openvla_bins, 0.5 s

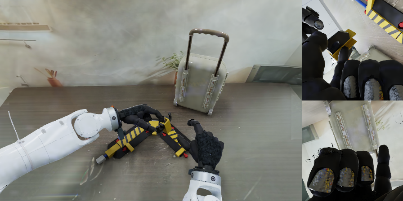R 122 109 610, -63 -37 69, -64 74 -19, 42, tips -2 -134 202, 1 -182 195, 3 -134 103, 12 -132 88, 23 -131 82. L 21 96 633, 78 57 -26, 53 -37 76, 31, tips -34 141 187, -32 177 183, -32 128 99, -19 132 92, -5 139 85. Camera 700, -2 -67 -74

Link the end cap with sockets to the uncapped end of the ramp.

128 128 128 128 128 128 125 128 128 128 128 128 128 128 128 128 128 128 128 128 128 128 141 125 127 119 132 121 0 128 128 128 128 128 128 128 128 128 128 128 128 128 128 128
